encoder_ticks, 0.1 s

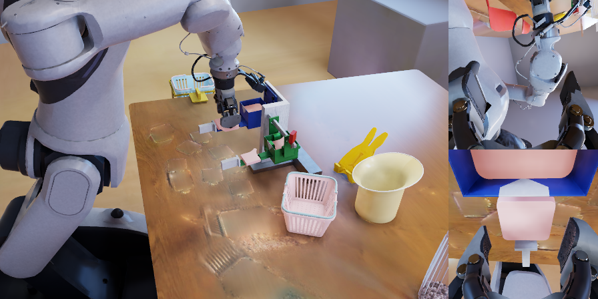R joints 18 -112 -43 -72 79 44 27, 326 124 127, 4 2 -100, 32 -95 0, 80. L joints -102 -28 133 -102 -101 37 -72, 259 352 355, 5 -85 -53, 98 -5 18, 84. Camera 282 -989 822, 3 81 -59, 100 -3 0
2257,776,1554,1224,2943,2552,2357,80,886,1726,3560,885,896,2467,1233,84

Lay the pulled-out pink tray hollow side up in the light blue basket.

2241,773,1546,1237,2938,2548,2352,80,886,1726,3560,885,896,2467,1233,85
